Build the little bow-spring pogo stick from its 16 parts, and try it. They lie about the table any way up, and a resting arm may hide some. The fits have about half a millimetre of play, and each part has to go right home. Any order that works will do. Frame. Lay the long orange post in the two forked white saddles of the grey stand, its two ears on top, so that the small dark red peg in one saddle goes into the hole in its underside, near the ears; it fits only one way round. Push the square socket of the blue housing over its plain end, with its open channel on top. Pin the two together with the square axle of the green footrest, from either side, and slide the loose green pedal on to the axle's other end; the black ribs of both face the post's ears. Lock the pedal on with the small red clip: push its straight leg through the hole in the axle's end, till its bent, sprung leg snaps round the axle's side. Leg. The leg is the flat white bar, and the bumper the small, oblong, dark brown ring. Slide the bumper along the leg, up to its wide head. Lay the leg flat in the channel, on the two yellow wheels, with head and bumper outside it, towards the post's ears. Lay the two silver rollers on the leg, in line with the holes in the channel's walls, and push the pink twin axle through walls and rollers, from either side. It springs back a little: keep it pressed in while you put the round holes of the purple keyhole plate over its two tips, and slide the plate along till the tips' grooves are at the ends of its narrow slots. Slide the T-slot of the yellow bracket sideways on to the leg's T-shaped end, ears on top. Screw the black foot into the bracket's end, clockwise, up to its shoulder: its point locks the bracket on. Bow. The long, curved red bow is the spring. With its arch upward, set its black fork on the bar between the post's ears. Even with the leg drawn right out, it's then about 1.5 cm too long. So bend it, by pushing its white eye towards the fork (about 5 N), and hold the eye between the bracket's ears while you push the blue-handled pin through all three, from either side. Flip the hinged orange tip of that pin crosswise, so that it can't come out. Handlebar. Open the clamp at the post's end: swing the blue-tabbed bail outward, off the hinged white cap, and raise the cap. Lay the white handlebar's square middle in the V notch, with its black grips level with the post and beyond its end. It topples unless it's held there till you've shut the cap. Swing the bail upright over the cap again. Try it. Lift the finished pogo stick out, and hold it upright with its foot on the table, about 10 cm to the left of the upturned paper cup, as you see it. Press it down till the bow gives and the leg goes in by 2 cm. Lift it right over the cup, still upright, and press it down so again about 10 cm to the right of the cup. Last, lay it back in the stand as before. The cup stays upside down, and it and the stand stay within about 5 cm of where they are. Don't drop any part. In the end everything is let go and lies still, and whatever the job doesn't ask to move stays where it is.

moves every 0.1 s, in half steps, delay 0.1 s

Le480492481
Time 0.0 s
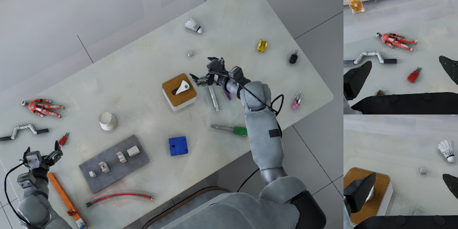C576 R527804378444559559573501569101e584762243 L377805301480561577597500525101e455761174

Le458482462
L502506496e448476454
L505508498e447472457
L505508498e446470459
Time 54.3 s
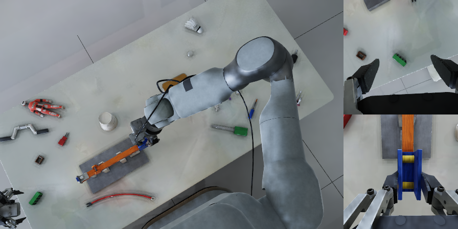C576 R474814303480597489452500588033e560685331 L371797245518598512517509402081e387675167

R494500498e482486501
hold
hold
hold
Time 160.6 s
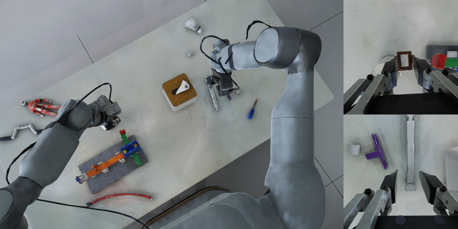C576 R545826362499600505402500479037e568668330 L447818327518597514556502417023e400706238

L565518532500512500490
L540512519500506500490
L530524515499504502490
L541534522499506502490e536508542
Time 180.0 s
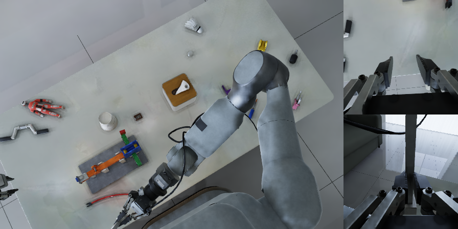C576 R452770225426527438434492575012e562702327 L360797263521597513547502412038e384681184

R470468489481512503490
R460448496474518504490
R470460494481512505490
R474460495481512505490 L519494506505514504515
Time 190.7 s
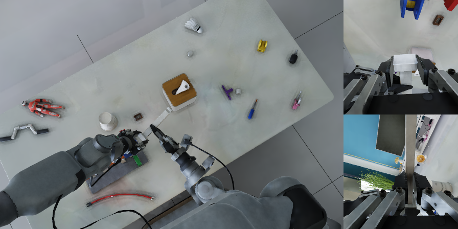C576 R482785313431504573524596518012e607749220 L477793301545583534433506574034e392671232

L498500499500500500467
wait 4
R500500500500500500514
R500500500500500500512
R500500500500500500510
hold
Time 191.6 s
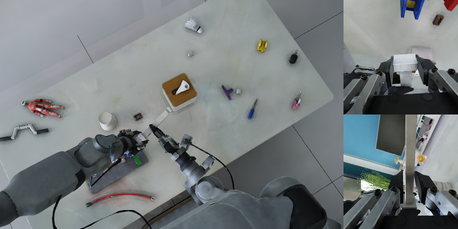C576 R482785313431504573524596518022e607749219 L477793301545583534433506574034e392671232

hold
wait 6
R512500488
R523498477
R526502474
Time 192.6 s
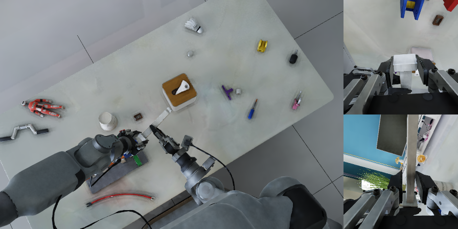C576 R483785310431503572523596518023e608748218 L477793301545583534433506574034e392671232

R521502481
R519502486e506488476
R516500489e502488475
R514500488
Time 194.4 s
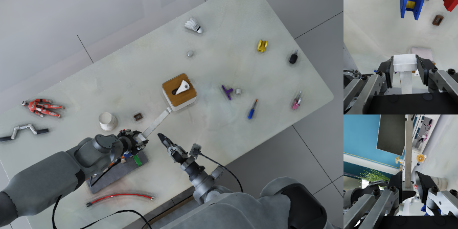C576 R489785304431503573523596518023e613742213 L477793301545583534433506574034e392670231

R513500486502498494500 L473502486497506507490
R525500472504496486500 L446502473494512515490
R526498470504496486500 L442502473492510514490
R513494484505496483533e515476480 L444504474492512514490
R502498496507492475533e511482485 L437508470492514518490
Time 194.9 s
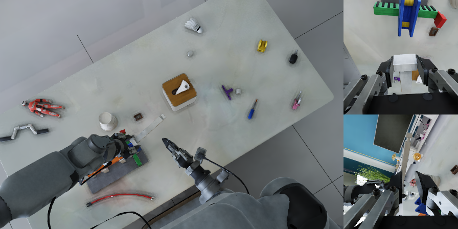C576 R494785299430509570534591522033e618738212 L466793295539588526440504580034e391665229

R498494504507494479522 L439508474493510517490
R498492506509492480506 L444514474492510514490
R495498502508490475500 L438520471491512516490
R497494503509492480500 L443520475492510514490
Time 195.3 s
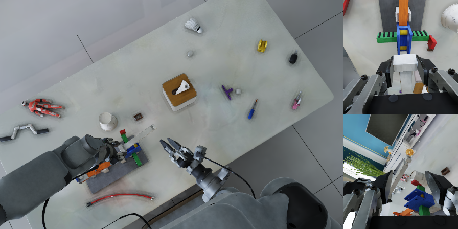C576 R493786300428518567548582529055e621735212 L454796288531594517446502584034e392661230

R495492502509490480500 L461538483495508511490
R494498504509488474500 L472560488497506507490e512518533
R493494506509490480500 L484558487496504505490e512520533
R491490507511488481500 L488532493
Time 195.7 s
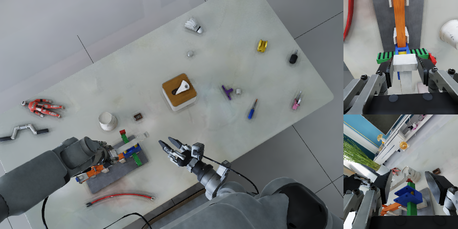C576 R493786300427526563558572537055e624734217 L447805285526596513450501587034e394661233

R491496507515484471500 L498508499
R491492511515484470500
R489492510516482472500
R487492510516480472500
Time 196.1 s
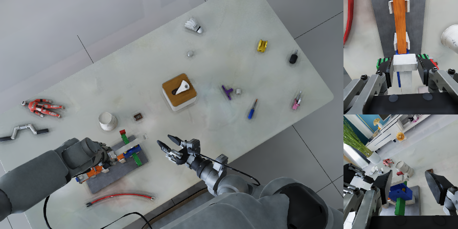C576 R492787302427537557567553552055e627733224 L447806285525596513450501587034e394662234

R489494510517480470500
R487490510518480473500
R484494506516478474500
R485496504516478474500
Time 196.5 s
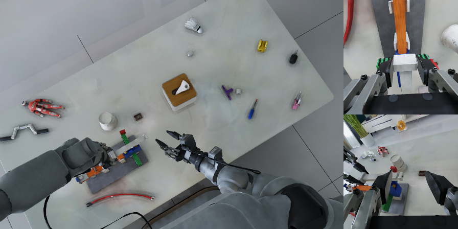C576 R490787304428547551568531567055e629734233 L447806285525596513450501587034e394662234

R484494506518478473500
R483498504517476475500
R484496506517476475500
R486498507517476475500
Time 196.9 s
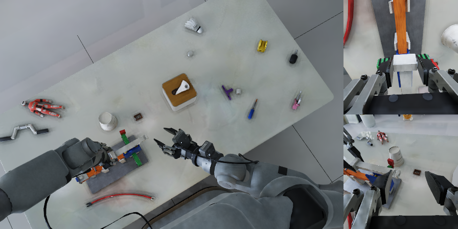C576 R489788306431555546560509580055e629734245 L447806285525596513450501587034e394662234

R482494505517474477500
R485498504517474477500e495494578
R484498506518474477500e492490584
R484500506518472477500
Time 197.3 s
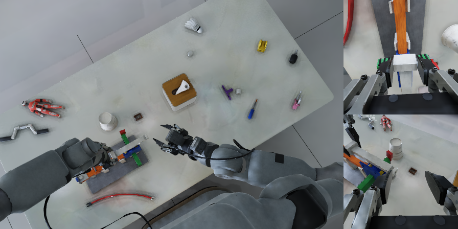C576 R487788308433562541544489589055e627734258 L447806285525596513450501587034e394662234

R484500506518472477500
R487502510518472477500
R488504508517472477500e482480582
R489506510518472477500e476442631
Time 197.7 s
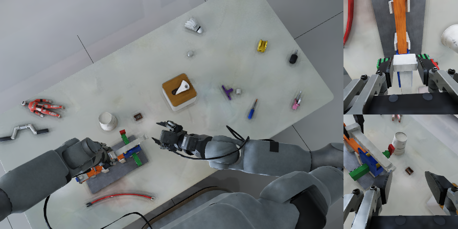C576 R484789309437569536522472593055e624729276 L447806285525596513450501587034e394662234

R488504508518470477500
R490506509518470477500
R490506513520470478500
R492508514520470478500
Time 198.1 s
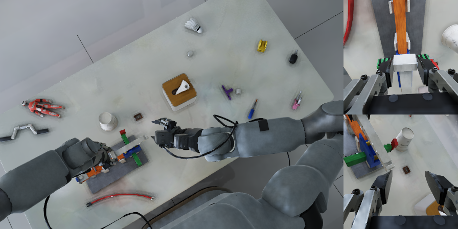C576 R481790311440574532498459591055e616714301 L447806285525596513450501587034e394662234

R494508515519468476500
R491508511518468477500e423406587
R493508517520468478500
R494512515518468477500
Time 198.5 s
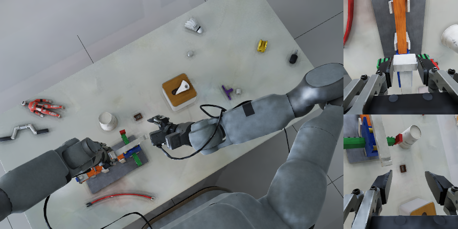C576 R479792312445579528471451582055e602697319 L447806285525596513450501587034e394662234

R493510517518470479500
R495510517518470479500
R495512517518470479500e427434532 Le504494506
R492512518518468479500e422432529 Le504494506
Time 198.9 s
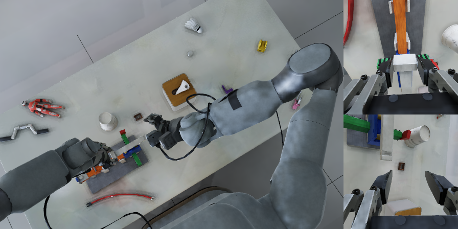C576 R477794314451583526447448567055e588685326 L448806285526596513450501587034e394662234

R494512519518468479500
R496512520518468479500
R495512517515468480500
R494514519515470480500e413436504
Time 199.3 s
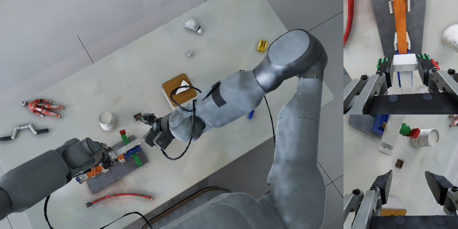C576 R475796316457587524426451547055e573673330 L447806285525596513450501587034e395662235

R493514521515470480500e409436500
R495514522516468479500
R496516524516468479500
R495518522515468480500
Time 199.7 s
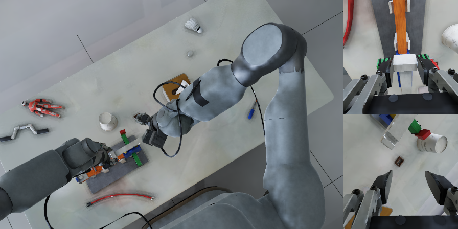C576 R473799318464591523412459523055e557664329 L447806285525596513450501587034e395662235

R495518522515468480500
R495520522513468480500
R492520523513468480500
R493522525513468480500
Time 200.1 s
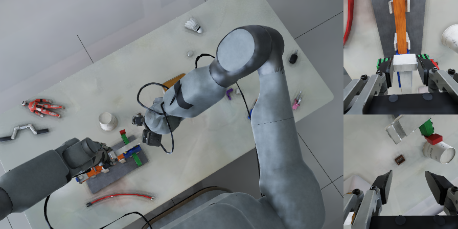C576 R471803321472593523404471498055e543660327 L447806285525596513450501587034e395662235

R494524524511466481500e458510491
R493528525511468481500e469524495
R489534519509470480500
R481542514507468479500
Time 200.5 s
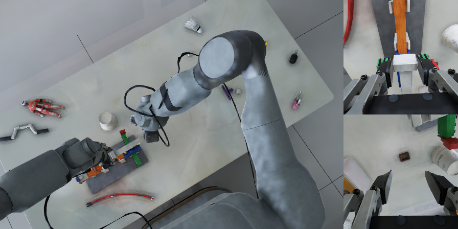C576 R469809323480595523405486473055e534663325 L447806285525596513450501587034e395662235

R489550521509468480500e467552495
R498534519507482488500e505552509
R495532507500496496500
R491532505499496497500
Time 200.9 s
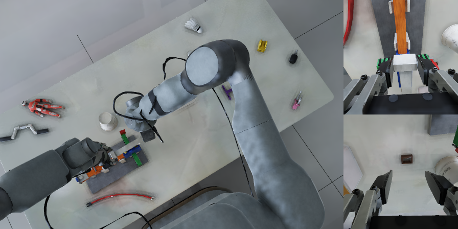C576 R468817326486596523409497459055e529671324 L447806285525596513450501587034e395662235

R494532508501494498500e514550508
R499528506501494498500e526552511
R497524501
R494518499500498500500
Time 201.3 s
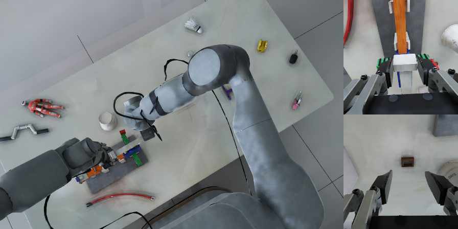C576 R467822327487596523410498456055e532679325 L447806285525596513450501587034e395662235

R496516505e515534505
R497516501501496498500e522540505
R500516500
R497516501
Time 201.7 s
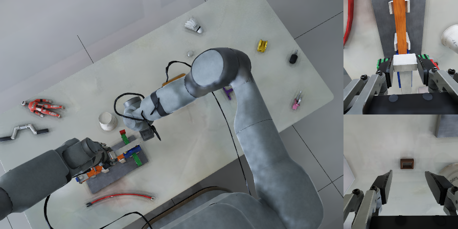C576 R467825328487596523411499455055e534684326 L447806285525596513450501587034e395662235

R499510502
R499504502e508516501
Re508512501
hold
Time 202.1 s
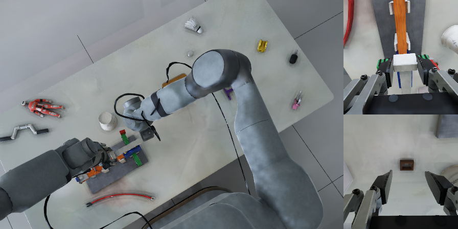C576 R467826328487596523411499455055e534686326 L447806285525596513450501587034e395662235

hold
hold
R497524507501498498500
R493542510
R497546512
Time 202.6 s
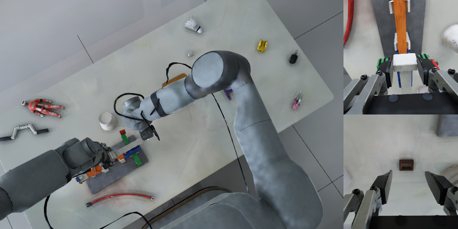C576 R465830329487596523411499454055e534690325 L447806285526596513450502587034e395662235

R505534509e514548497
R507528505e520548498
R501526498
R497522497
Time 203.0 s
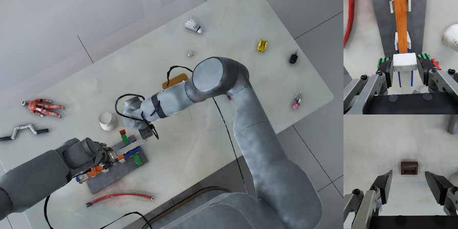C576 R466836332488596524411500454055e535697324 L447806285526596513450502587034e395662235

R496518498
R496514498e511530496
R498514499e515534496
R498516499
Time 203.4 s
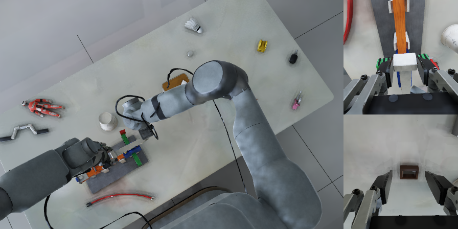C576 R465839331488596523411500454055e536701323 L447806286525596513450501587034e395662235

R497514503
R496508505
R496502500500500500460e508516497
R496500498500500500460e508514497
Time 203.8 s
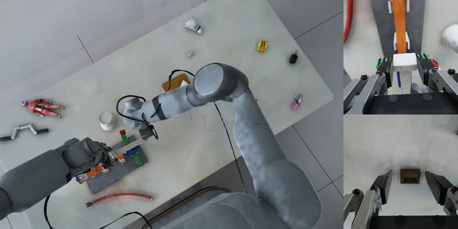C576 R465841332488596524411501454044e537704323 L447806286525596513450501587034e395662235

R497500497500502500460
R498500499500500500470
R498500499500500500470
R498500499500500500470
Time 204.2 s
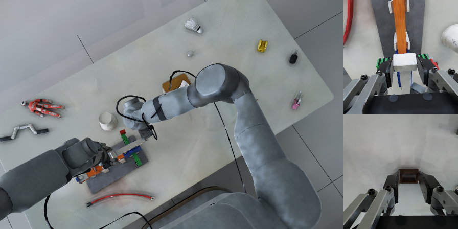C576 R465841332489596524411501454031e539704323 L447806286525596513450501587034e395662235

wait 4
R502460496495504502490
R505420493489508504490
R505418498481514509490
R507440488471520511490e568480519 L497502503
R517458490470522509490e569494512
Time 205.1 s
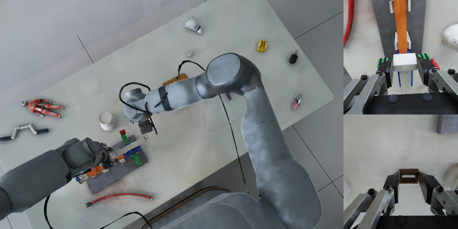C576 R467828329486599510407491465031e547698327 L447806285525596513450501587034e395662235

R515464491469522511490
R514468487469522511490
R518470493470524509490
R517470492470522509490
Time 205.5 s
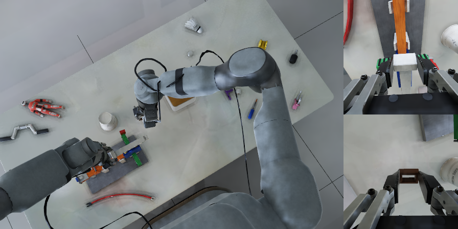C576 R471821326480597490404479484031e560698328 L447806286525596513450501587034e395662235

R518472495472522510490
R518474495472524510490
R518474493470524509490
R518476495470524509490
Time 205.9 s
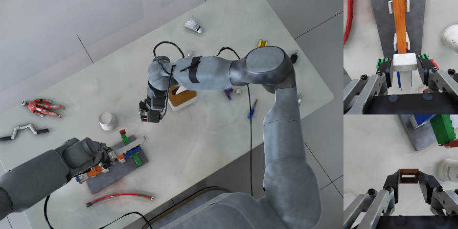C576 R474816323470591472405471506031e570699328 L447806285525596513450501587034e395662235

R519478495472524510490
R520480493470522509490
R518478493470522509490
R518480495470524509490
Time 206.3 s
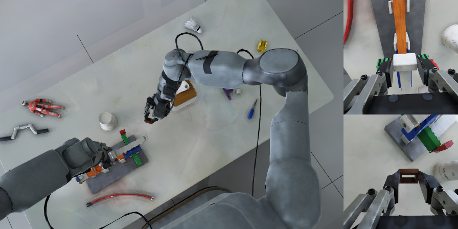C576 R477810321459581458409468529031e578701326 L447806285525596513450501587034e395662235

R520480493470524509490
R521482492471522507490
R520482493471522507490
R518482493470522509490e540528478
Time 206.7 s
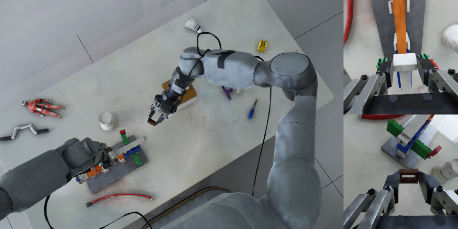C576 R481806318446567449418472550031e586704323 L447806285525596513450501587034e395662235

R521484492470524509490e543530475
R517486490470524509490
R518486488471522507490
R516486487471522507490
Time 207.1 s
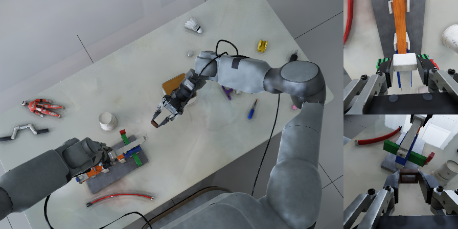C576 R484802316433551446430481568031e593709319 L447806285525596513450501587034e395662235

R518488488470522509490e537532470
R517490486470522509490e537536466
R513490486470524509490
R506500487478516506490
